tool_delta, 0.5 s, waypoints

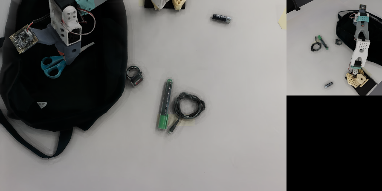R -198 450 188, -32 91 -26, 59 -2 -80, 24. Camera 534, -4 98 21, 100 4 0

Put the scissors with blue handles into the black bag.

R517490540502512504476
